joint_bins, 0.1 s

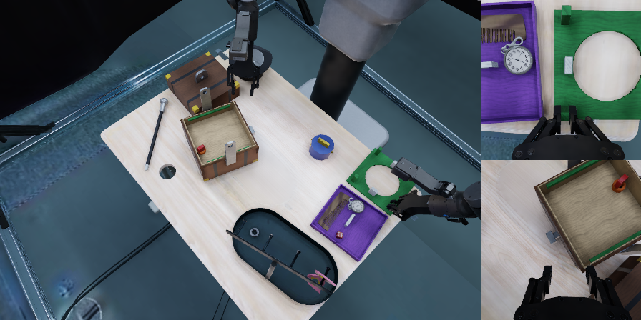R joints 84 60 -116 -131 96 27 -35, 331 -97 144, 41 38 -83, 67 -74 -1, 45. L joints -48 91 95 -94 -20 -13 -44, 228 401 27, 3 -42 -91, -100 -7 0, 11. Camera 731 332 879, -30 -33 -90, -74 67 0

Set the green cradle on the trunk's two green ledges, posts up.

131 141 121 125 104 132 151 163 128 128 128 128 128 128 128 0
